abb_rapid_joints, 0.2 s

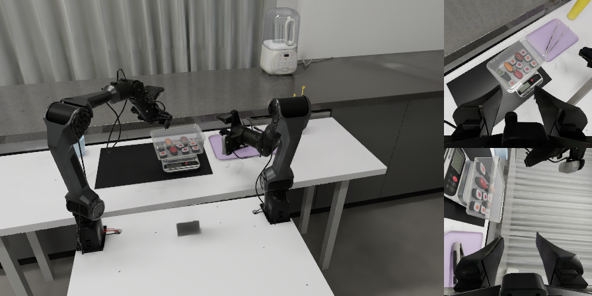R joints -1 70 -8 -38 -64 -77, 285 -173 198, 85 53 -1, -5 10 99, 60. L joints -35 84 -72 -2 47 2, 309 55 212, 45 -34 -82, -61 -79 0, 60. Camera -830 65 785, 84 -18 -52, -21 -98 0
T_ROB_R: MoveAbsJ [-0.8,70.4,-8.4,-37.7,-64.4,-76.5], vmax, fine, tool0;
T_ROB_R: g_MoveTo 60.0;
T_ROB_L: MoveAbsJ [-35.3,83.8,-72.3,-2.5,47.2,1.5], vmax, fine, tool0;
T_ROB_L: g_MoveTo 60.1;

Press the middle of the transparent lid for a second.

Stop;
